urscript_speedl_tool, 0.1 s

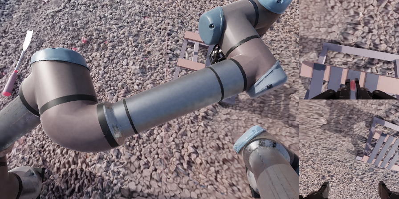R 523 346 332, -4 88 47, -100 -1 -5, 88. L 286 581 351, 5 100 3, -99 5 12, 11. Camera 764, 1 94 34, 100 -1 0

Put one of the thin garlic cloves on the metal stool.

speedl(in_tool([0.000, 0.000, 0.000, 0.00, 0.00, 0.00]), a=5) # right
rq_move(0) # right
speedl(in_tool([0.002, 0.002, 0.026, 0.00, 0.00, 0.00]), a=5) # left
rq_move(255) # left
